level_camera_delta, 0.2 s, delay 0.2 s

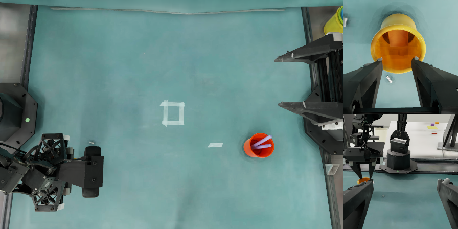R 188 362 132, -100 -2 0, 0 -4 100, 66. L -242 583 -7, -1 100 1, 1 1 -100, 30. Camera 668, 1 98 21, 100 -1 0

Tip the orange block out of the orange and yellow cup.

R500500500500500500500 L499498498499500499499
